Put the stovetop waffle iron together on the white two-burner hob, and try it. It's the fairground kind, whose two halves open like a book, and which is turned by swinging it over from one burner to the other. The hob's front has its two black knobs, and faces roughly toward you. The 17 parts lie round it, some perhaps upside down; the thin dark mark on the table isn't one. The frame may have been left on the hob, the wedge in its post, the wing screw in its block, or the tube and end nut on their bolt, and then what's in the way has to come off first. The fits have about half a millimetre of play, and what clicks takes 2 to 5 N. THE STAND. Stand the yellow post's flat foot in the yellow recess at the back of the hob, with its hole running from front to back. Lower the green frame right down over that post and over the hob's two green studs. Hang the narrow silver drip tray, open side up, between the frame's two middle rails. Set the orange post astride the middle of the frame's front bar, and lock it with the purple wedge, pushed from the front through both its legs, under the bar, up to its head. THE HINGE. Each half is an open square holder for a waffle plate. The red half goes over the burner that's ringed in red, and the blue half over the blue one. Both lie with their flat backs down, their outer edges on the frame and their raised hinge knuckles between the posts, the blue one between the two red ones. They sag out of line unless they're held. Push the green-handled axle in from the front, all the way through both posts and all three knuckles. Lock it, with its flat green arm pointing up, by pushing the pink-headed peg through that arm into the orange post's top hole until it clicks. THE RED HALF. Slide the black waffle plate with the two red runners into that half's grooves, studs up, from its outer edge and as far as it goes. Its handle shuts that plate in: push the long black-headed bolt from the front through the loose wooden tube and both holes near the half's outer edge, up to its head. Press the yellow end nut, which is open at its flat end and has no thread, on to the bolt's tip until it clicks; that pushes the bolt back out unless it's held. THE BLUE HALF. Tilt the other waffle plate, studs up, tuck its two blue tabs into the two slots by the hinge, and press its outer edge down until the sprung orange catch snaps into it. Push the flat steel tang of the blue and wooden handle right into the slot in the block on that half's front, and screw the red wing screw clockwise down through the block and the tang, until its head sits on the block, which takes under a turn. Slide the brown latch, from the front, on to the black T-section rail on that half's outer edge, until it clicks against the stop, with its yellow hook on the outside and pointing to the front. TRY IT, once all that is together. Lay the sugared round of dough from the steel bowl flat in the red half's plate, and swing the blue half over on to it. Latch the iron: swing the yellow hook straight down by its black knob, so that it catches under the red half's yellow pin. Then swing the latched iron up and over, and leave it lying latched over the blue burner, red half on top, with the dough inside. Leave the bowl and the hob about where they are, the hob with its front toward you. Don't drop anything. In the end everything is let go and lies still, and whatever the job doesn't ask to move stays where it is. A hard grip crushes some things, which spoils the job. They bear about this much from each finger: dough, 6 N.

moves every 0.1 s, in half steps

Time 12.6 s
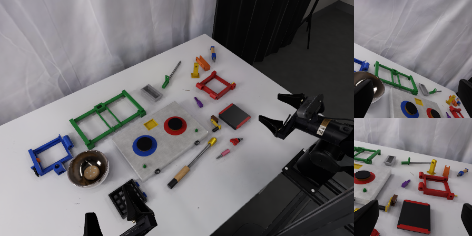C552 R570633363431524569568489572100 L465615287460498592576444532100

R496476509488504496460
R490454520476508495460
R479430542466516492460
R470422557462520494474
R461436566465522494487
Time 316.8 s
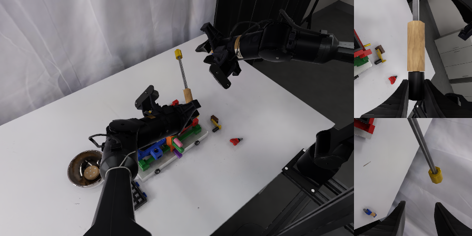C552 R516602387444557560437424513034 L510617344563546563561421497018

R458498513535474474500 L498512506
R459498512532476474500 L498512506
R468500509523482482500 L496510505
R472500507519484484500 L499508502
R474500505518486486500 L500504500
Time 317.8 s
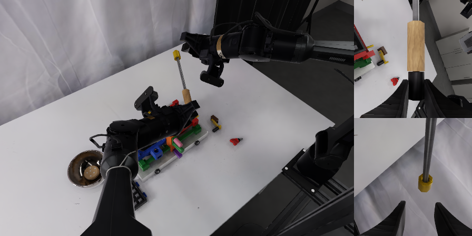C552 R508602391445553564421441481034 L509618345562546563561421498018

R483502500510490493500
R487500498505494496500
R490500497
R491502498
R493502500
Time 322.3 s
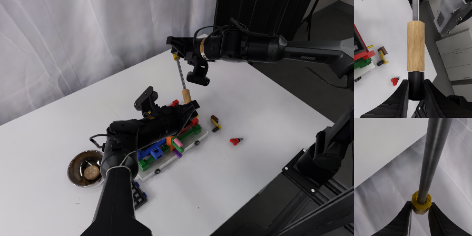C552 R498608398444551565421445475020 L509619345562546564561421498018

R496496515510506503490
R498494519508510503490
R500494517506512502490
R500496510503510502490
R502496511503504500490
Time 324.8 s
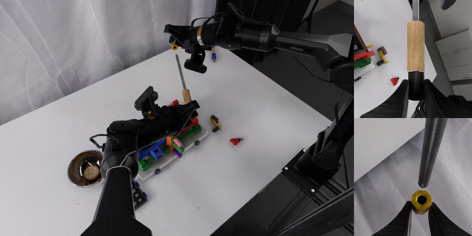C552 R497605408443552564421445475020 L509619345562546563561421498018

hold
hold
hold
R516492522500506500490
R532482544500512500490
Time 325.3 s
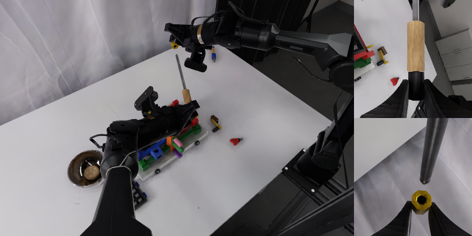C552 R497605409443552564421445475020 L509619345562546563561421498018

R549476562502518501490
R558478566500520500490
R559480564500520500490
R544486545500514500490
R545494544500512500490 L504484501
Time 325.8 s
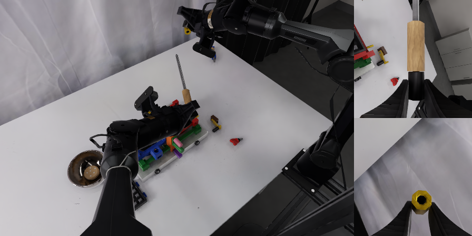C552 R508601422452552571418445486020 L509619345562546563561421498018

R550498547500514500490 L510466503
R560498557500516500490 L514450505500498497490
R545498544500514500490 L511452506
R547506540500514500490 L534460511499492494490
R553512542500514500490 L558468516497488490490
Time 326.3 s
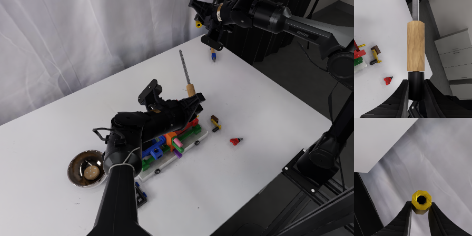C552 R519601432460552575417444495020 L514613345563547562559419500018

R561518548502516501490 L572470521496484489490
R556518542502514501490 L570486520494478491490
R543516532502512501490 L570500517494474491490
R535512526502508501490 L570514513494474491490
R522508517 L543512510495480494490
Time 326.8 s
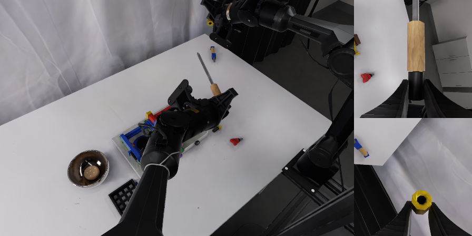C552 R529604439468553578417444503020 L530613347560546565555417509018

R511506508 L536524502494478495490
L539538494490476497490
L548552489487474498490
L533540492490480497490
L528544486490480500490
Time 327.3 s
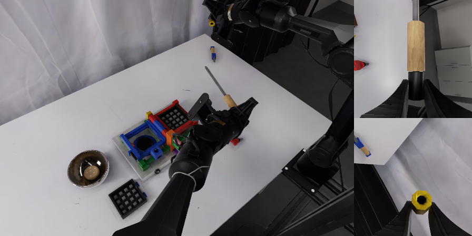C552 R531605440468553579417444504020 L542620343555549568551416520018

L530550477489478504490
L536560469488474506490
R498496499 L523546480491480506490
R498496499 L512546474492480507490
L511552466493478510490
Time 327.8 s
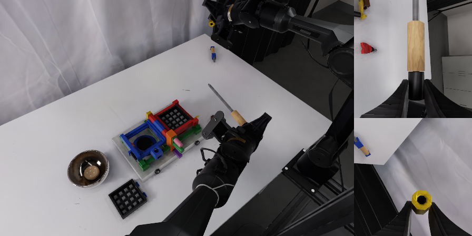C552 R531605440468552579417444503020 L550629336546555570551420530018

L514562455490474513490
L507546468493480510490
L497548468496480512490
L492554461498480516490
L492564451498478519490
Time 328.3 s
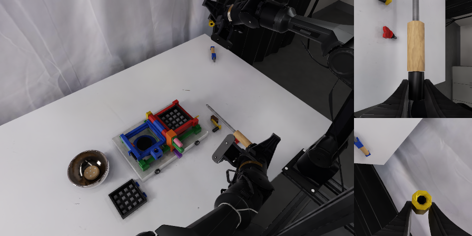C552 R531605440468552579417444503020 L553639327534562571552425540018

L491548466501484516490
L487550480503486512490
L486554489504488511490
L486558489506490509490
L486544495506492509490
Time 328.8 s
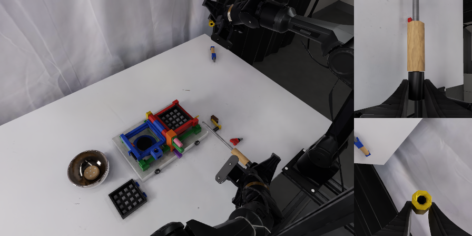C552 R531605440468552579417444503020 L553650321527565571554429545018

L486534502506494505490
L486526509506496505490
L484526511508496503490
L485522514506496505490
L485514514508496503490
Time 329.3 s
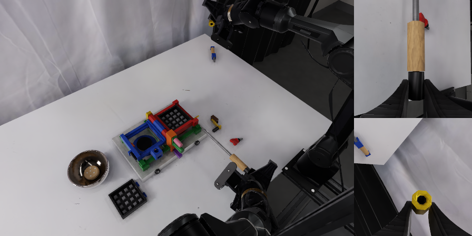C552 R531605440468552579417444503020 L553657319526566571555430545018

L481506518508496503490
L476500522508496503490
L474498525506496505490
L474500525505496504490
L480500520505496504490
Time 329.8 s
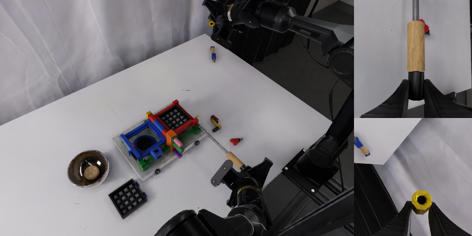C552 R531605440468552579417444503020 L551657322525565572555429545018

L486500512
L491500508
L491502508
L491500508
L491500508
L491500508
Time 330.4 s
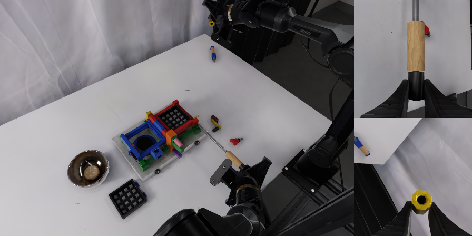C552 R531605440468552579417444503020 L550657323525565572555430545018

L492498507
L494498505
L495498504
hold
hold
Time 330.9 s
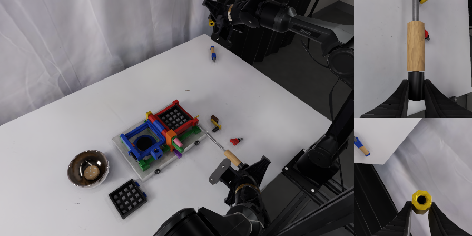C552 R531605440468552579417444503020 L549657323524564573555429544018

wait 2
L499500502
L496500505
L494500508
L493500510
L496500509
L493500510
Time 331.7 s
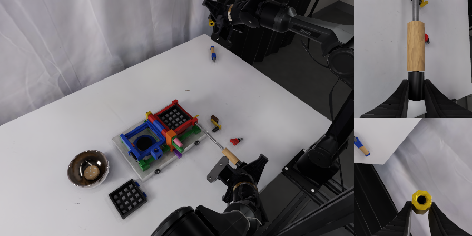C552 R531605440468552579417444503020 L548657325523564573556429544018

L493500510
L493500510
L492498511
L492498511
L496498509
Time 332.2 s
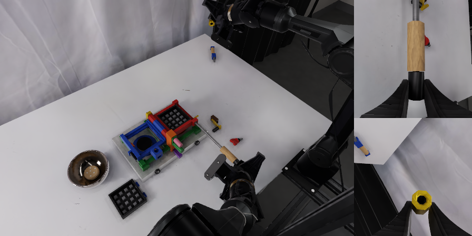C552 R531605440468552579417444503020 L546657327524564573556430544018

L498498506
L499498504
L499496504
L500496503
hold
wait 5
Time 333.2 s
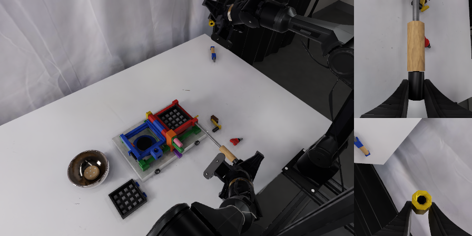C552 R531605440468552579417444503020 L546657327523564573556430544018

hold
L493498512
L483498522
L476498529
L474500531
L475500534
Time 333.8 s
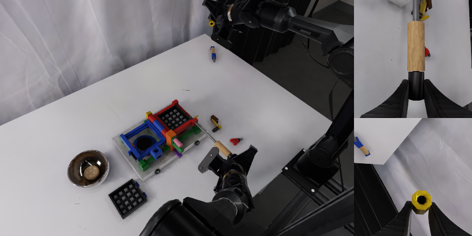C552 R531605440468552579417444503020 L542657332523564573555430544018

L475500534
L474500535
L474502535
L475502534503502500490
L478502529
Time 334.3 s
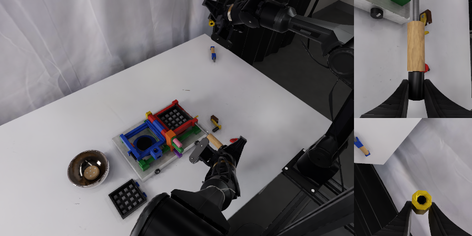C552 R531605440468552579417444503020 L537657339524564573555429544018

L485502524
L491502516
L492502514
L492502514
L490502517
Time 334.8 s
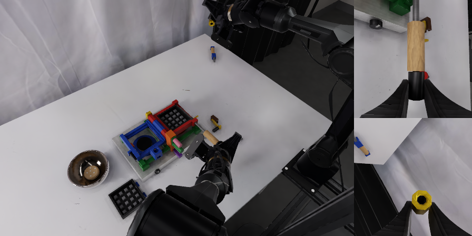C552 R531605440468552579417444503020 L534657342524564573554428544018

L490502517
L491502516
L494502511
L498502506
hold
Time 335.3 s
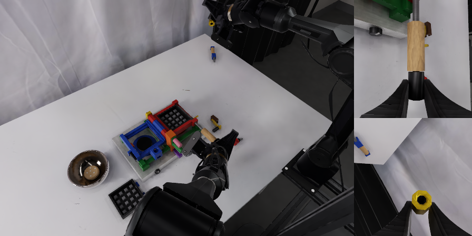C552 R531605440468552579417444503020 L533657344524564573554428544018

hold
hold
hold
hold
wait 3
L499500502
